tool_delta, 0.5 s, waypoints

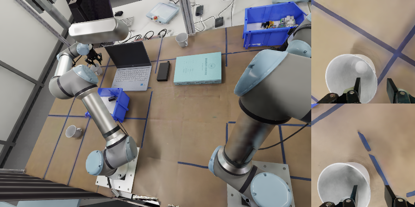R 363 841 560, -18 97 13, 79 22 -57, 42. L -815 837 886, -21 97 -7, 91 22 34, 42. Camera 927, -30 84 44, 94 34 0

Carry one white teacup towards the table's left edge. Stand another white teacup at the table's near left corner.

R499499521500500500499 L499506526500499500501
